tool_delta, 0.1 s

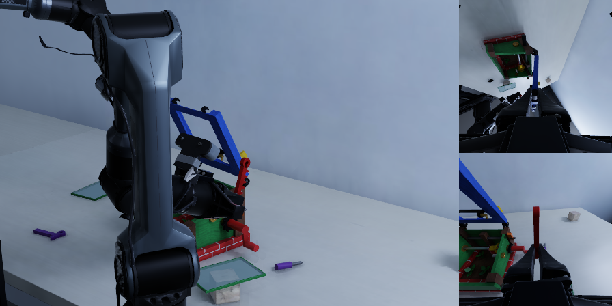R 8 439 1109, 71 34 62, 66 0 -75, 8. L -129 323 1335, 65 74 -20, 68 -43 60, 12. Camera 577, 0 31 95, 100 0 0

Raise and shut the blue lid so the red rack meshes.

R499449514501500501492 L503507496500501498488
